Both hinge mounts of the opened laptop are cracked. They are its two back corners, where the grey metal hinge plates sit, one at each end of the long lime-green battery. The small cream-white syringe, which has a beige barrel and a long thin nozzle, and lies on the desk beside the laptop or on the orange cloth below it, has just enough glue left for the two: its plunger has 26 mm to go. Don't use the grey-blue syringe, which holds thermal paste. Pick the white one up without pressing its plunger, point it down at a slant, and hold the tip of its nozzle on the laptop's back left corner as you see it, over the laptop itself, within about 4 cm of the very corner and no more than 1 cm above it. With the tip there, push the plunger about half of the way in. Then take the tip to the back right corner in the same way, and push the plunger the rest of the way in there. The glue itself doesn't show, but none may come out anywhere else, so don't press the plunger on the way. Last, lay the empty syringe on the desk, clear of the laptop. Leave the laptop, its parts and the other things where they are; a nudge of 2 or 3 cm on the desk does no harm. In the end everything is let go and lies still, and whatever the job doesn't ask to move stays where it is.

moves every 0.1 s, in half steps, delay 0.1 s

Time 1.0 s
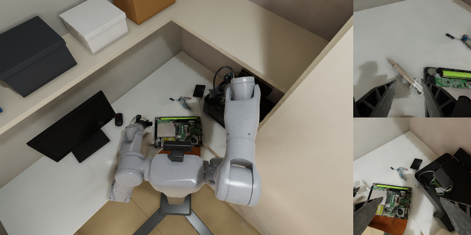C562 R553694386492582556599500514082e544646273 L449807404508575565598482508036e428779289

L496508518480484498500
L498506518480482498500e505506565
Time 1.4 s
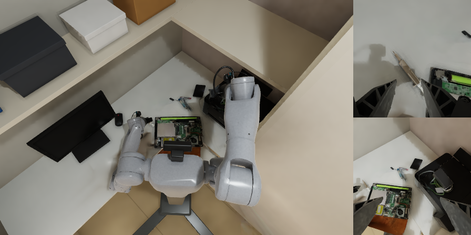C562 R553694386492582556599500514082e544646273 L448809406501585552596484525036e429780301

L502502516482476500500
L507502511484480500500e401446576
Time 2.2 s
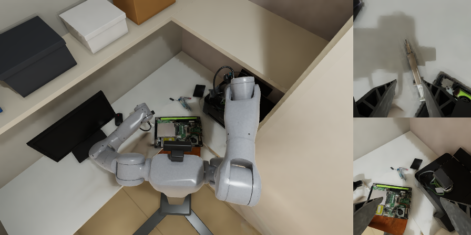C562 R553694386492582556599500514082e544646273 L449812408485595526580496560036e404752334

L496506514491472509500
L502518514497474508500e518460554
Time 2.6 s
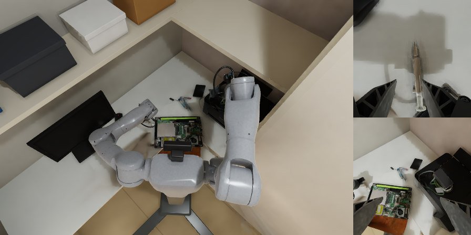C562 R553694386492582556599500514082e544646273 L449816410475595520567502575036e407745344

L509530513508492503500
L506520505e503492508
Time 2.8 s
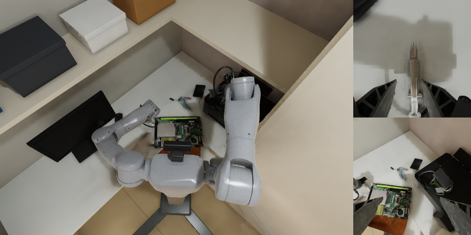C562 R553694386492582556599500514082e544646273 L450819412474594522564500577036e409746346

L502508498e497486508
L497496506
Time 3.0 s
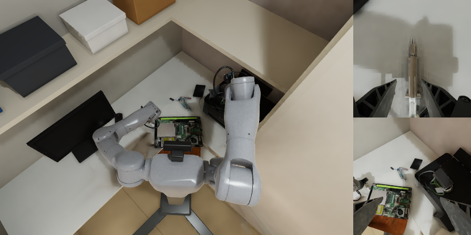C562 R553694386492582556599500514082e544646273 L450820411473594522564500577036e409745346

L498498504
hold
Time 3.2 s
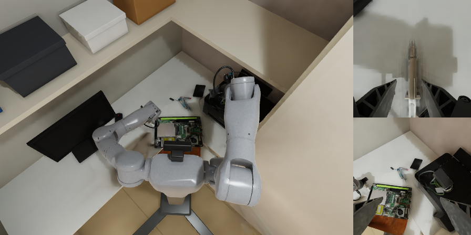C562 R553694386492582556599500514082e544646273 L450820412473594522564500577036e409745346

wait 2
L504504500
L508508499500502500500
L510510497
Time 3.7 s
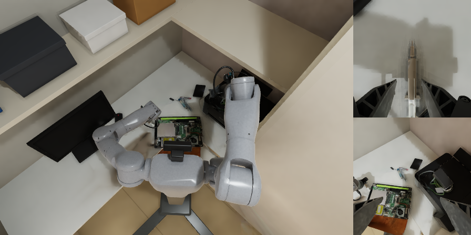C562 R553694386492582556599500514082e544646273 L450820412474594522564500577036e409745347

L504512498e499484510
L502516498e499480512
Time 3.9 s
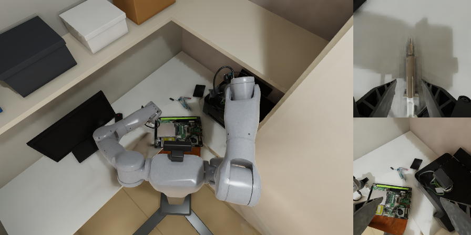C562 R553694386492582556599500514082e544646273 L452822411474594522565500576036e409744347

L496512502
L498512502
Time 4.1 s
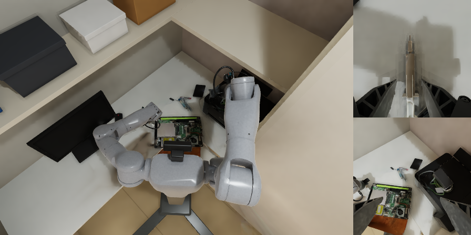C562 R553694386492582556599500514082e544646273 L451823411474594522565500576036e409743348

L500514500
L500512498
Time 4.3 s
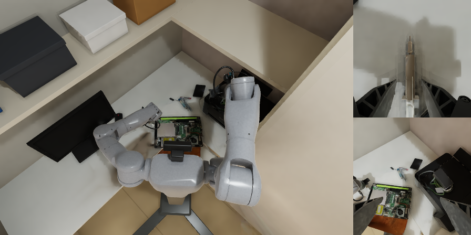C562 R553694386492582556599500514082e544646273 L451824412474594522564500576036e410743348

L500512498e499484510
L500510498e499480512
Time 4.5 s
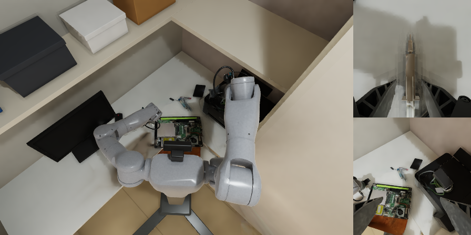C562 R553694386492582556599500514082e544646273 L452826411474594522564500577036e410742349

L496506504
L498506502
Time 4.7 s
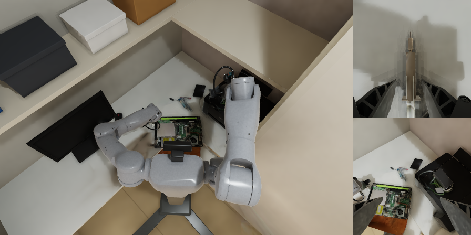C562 R553694386492582556599500514082e544646273 L451826412474594522565500576036e410741350

L500508500
L502510498
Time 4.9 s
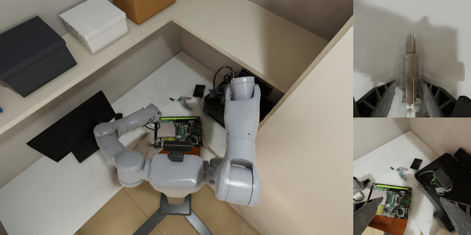C562 R553694386492582556599500514082e544646273 L451826412474594522564500576036e410741350

L500512498e501488508
L500512498e501486510
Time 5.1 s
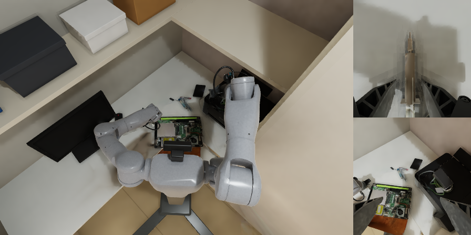C562 R553694386492582556599500514082e544646273 L451828412474594522564500577036e410740351

L500500500
L500500500
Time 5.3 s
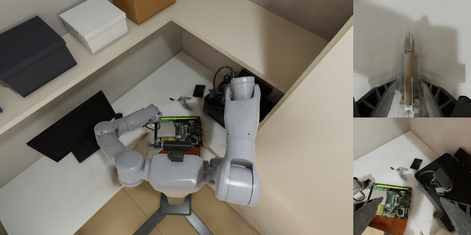C562 R553694386492582556599500514082e544646273 L451828412474594522564500576036e410739351

hold
hold
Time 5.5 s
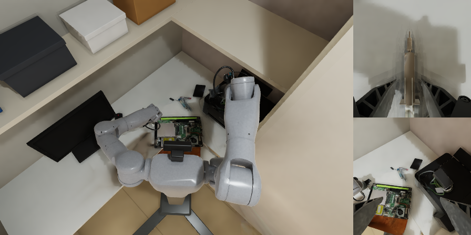C562 R553694386492582556599500514082e544646273 L451828412474594522564500576036e411739351

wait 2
L500498496500500500464
L499496494500500498464
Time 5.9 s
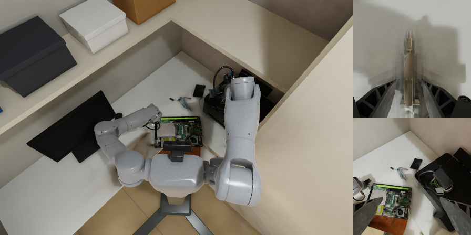C562 R553694386492582556599500514082e544646273 L451828412474594522565500576021e410739351

L498498496500500498479
L498498500500500500487
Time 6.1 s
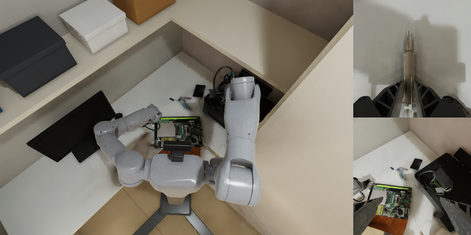C562 R553694386492582556599500514082e544646273 L451827411474594522564500576013e410739351

L502500500500500500487
L500500500500500500487
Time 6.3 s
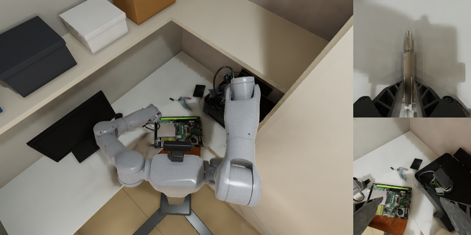C562 R553694386492582556599500514082e544646273 L451827411474594522565500576013e410739351

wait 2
R488516501500494500460 L498490500500500496490
R475532503502488502460 L496480500499498494490
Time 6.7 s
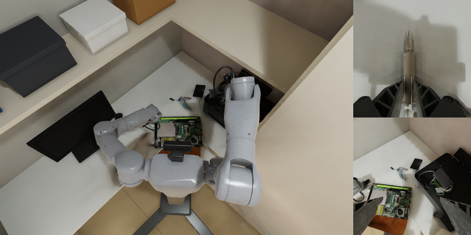C562 R552695386491582557599500515068e544646273 L451827411475594522565500576013e409738350

R459556504502480502460 L494464501499498488490
R449572504502474504460e505496513 L492454503500498484490
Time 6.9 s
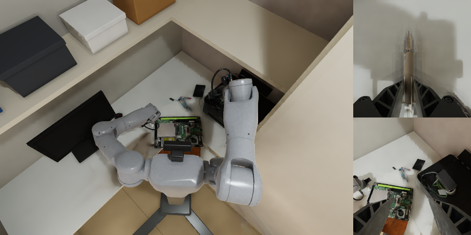C562 R549700387487581557598500522037e545645273 L451824410479596520564498577013e407737349

R439596505501468506470e513490528 L486446502500494478490
R435612509501464506487 L486440500499492474490
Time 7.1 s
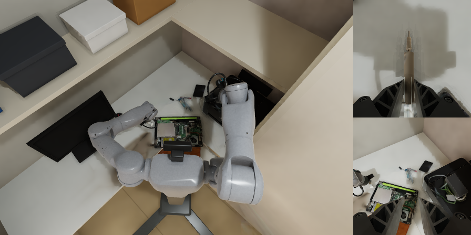C562 R542708388479579557594501533007e547645276 L450819410486597519562493578013e403734346

R431622508501464508500 L488444503499492470490
R433626509501468510500 L492452503500492466490
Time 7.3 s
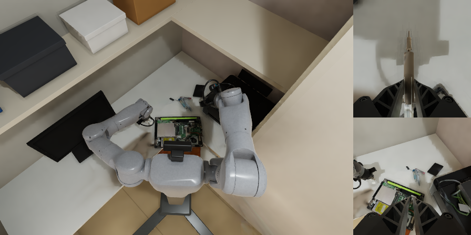C562 R535719390469577556589502545004e550643282 L449813410497598518559487579013e399732342

R435628509499474510500 L500466496498492464490
R437630509499480510500 L511478493496490463490
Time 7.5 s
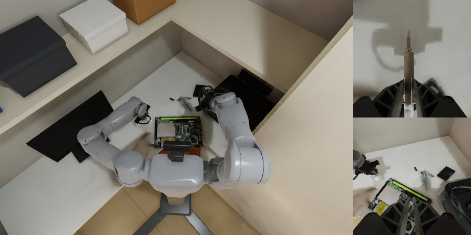C562 R529731392462575554584504554004e553642292 L450809410510598518555480581013e395730338

R433628509497486508500 L527490493496492467490
R431628504495492508500 L535496496497492472490
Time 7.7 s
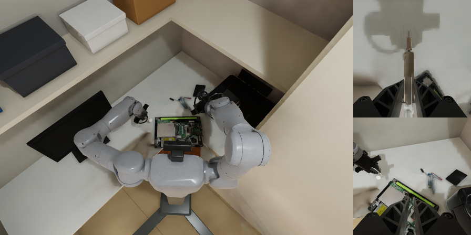C562 R522743394457573553581506558004e553642304 L453807409522596517549474583013e394730336

R425626504495494506500 L545498493497494473490e502534484
R424626500494496503500 L549500491497494475490e506544485
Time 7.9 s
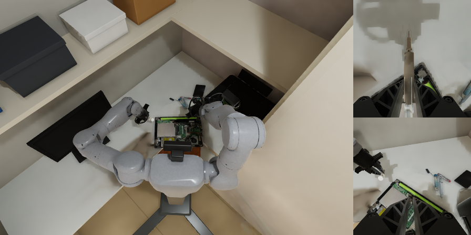C562 R515755396454571553580508560004e552645318 L457806409531594517545470584013e394733334

R419622501496496502500 L560504488496494477490
R420618499e473572620 L563502491498496480490
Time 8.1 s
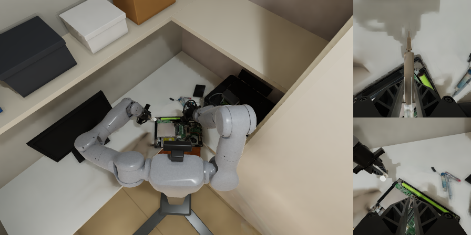C562 R507766397453571553580508560004e548651330 L463807408538591516540468586013e394736333

R424608496494496499500e481574603 L559498492498498484490
R426594496496498504500 L553498492498498486490e519544496
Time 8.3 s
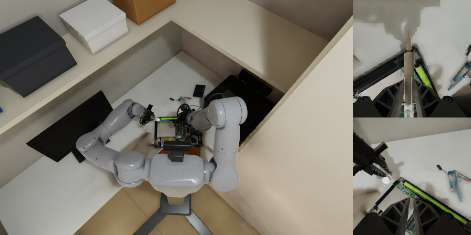C562 R499776398453572552579508560004e545658341 L469807408543589516537466586013e396739333

R440576497 L547498493497498488490e519544494
R448568494 L541500494499498490490
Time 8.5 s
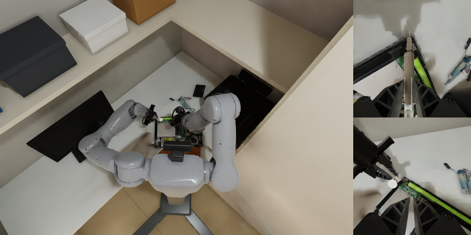C562 R493784398452571552579509561004e542664347 L474806407547587516535465587013e397743333

R460550498e500548540 L531500495499500494490
R468540497e512542536 L523498496500500496490
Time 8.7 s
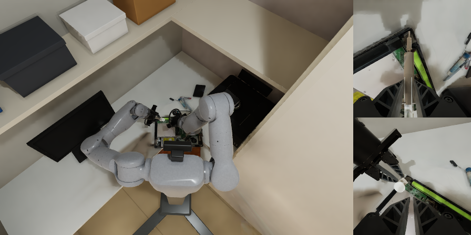C562 R489789398452571551579508561004e541669351 L477806407549586516534464587013e398745333

R484520498 L512498497e513528491
R494508497 L506500499e511526491
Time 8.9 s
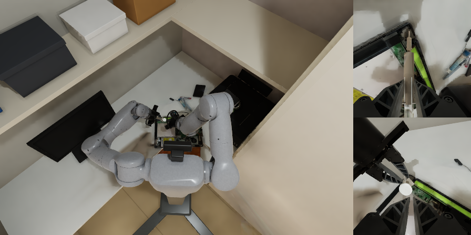C562 R487792398452572551579509561004e542672353 L478806407549585517534464587013e399747333

R498500502 L506502497
hold
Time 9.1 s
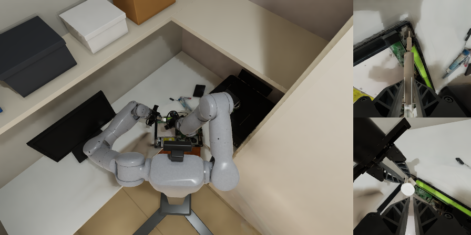C562 R487792398452572551579509561004e542672354 L479806407550585516533464587013e400748332

hold
hold
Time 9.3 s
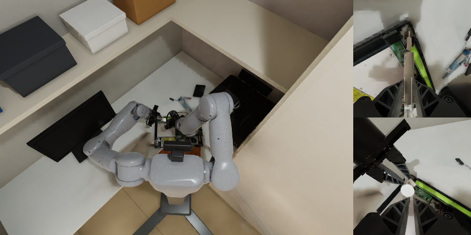C562 R487792398452572551579510561004e542673354 L479806407550585516533464587013e400748332

hold
R498512502 L504510500
R497524506 L510520501
R497528506 L510524499
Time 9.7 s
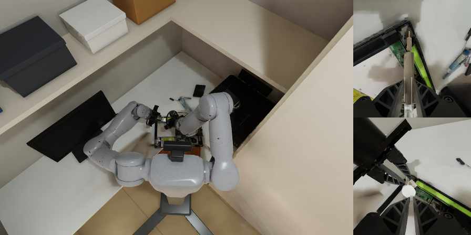C562 R486794399452571551579510561004e541674355 L479808407550585517533463587013e400749332

R500524504 L508522497e523540488
R500518502e513518513 L506516499e526544485
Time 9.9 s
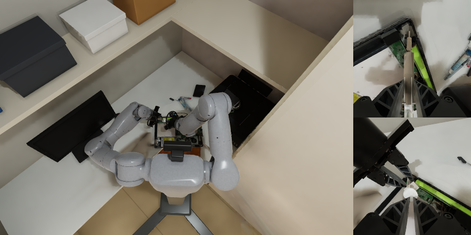C562 R486796399452571551579510561004e541676356 L480810407549586517534463586013e402752332

R502514502e515514512 L510512497
R498510504 L504506498
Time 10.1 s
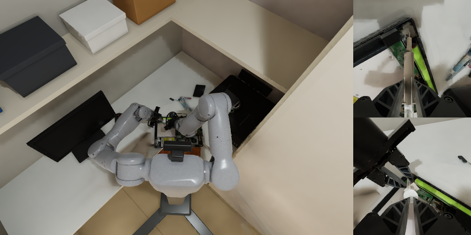C562 R486797399452572551579509561004e542678357 L481811407550585516534464587013e404755331

R495508508
R493510507 Le515522492
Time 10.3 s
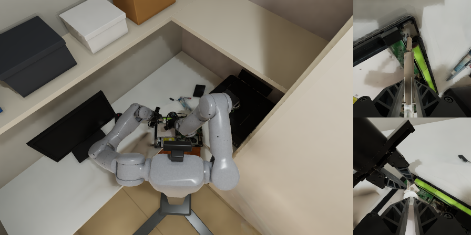C562 R486798400452571551579510561004e542679358 L481811406550585516534464587013e405756330

R491512505 Le517526490
R492512503 L504500498
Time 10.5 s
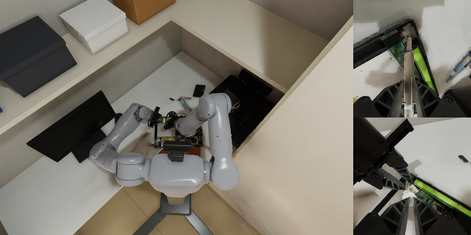C562 R485799401452571551579510561004e541680359 L481811407550585516533464587013e406757330

R494510503
R496506504
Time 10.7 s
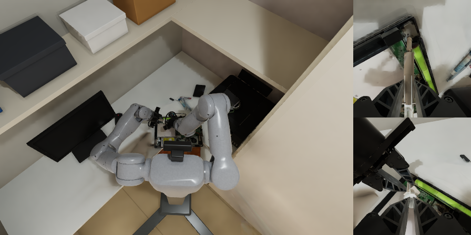C562 R484800401452571551579510561004e541681359 L481811406550585516533464587013e406758329

R496504504
R498504502e510506505 Le513516493
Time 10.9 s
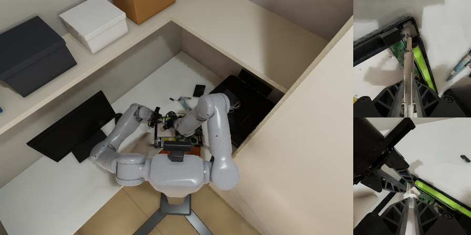C562 R484800402452571551579510561004e541681359 L481811407550585516533464587013e406758329

Re510504503 Le511516495
hold
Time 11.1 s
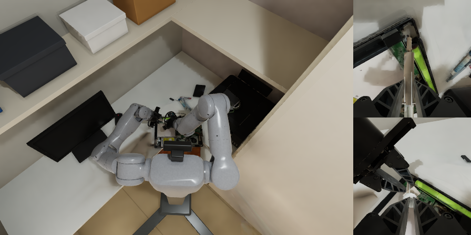C562 R484801402452572551579509561004e542682360 L481811407550585516533464587013e407759329

hold
hold
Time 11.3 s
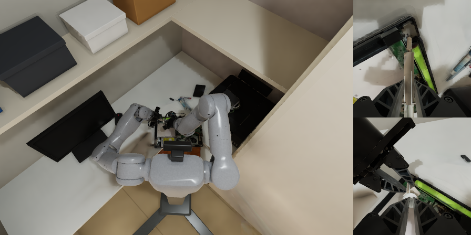C562 R484801402452572551579509561004e542682360 L481811407550585516533464587013e407760329

R496504502
R494506503
R496506502
